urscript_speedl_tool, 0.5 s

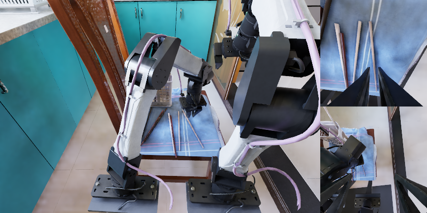R 227 233 504, 4 87 49, 100 -1 -6, 90. L 119 494 562, 0 99 11, 99 -1 16, 17. Camera 556, -3 62 79, 100 4 0

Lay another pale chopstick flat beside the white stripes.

speedl(in_tool([0.000, 0.000, 0.000, 0.00, 0.00, 0.00]), a=5) # right
rq_move(0) # right
speedl(in_tool([0.001, 0.003, 0.002, -0.01, 0.00, -0.01]), a=5) # left
rq_move(208) # left
